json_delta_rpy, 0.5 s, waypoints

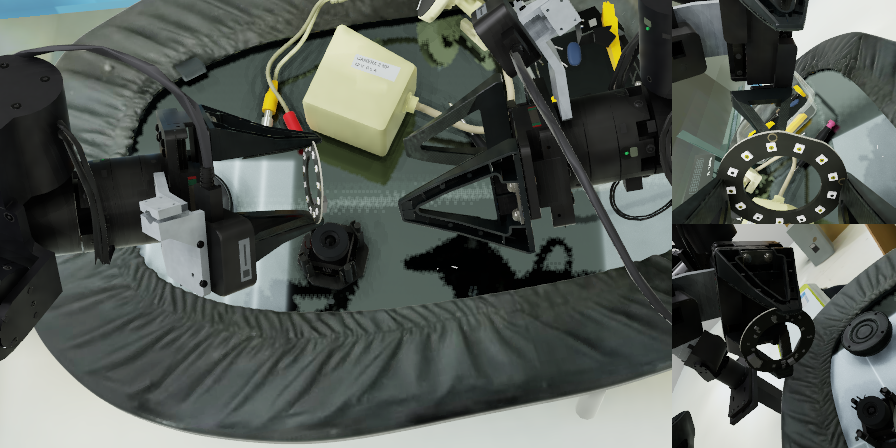R 246 -38 163, -3 98 -17, 75 -10 -66, 97. L 249 44 161, 14 -96 -24, -73 6 -68, 54. Camera -2 0 700, 37 4 -93, -7 -100 -7

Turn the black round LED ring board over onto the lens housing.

{"right": {"position": {"x": -6.2, "y": -36.9, "z": -20.0}, "rotation": {"roll": -22.1, "pitch": -4.8, "yaw": -0.9}, "grip": 1.00}, "left": {"position": {"x": -1.9, "y": 11.9, "z": -36.4}, "rotation": {"roll": 27.3, "pitch": 8.8, "yaw": 8.5}, "grip": 0.51}}
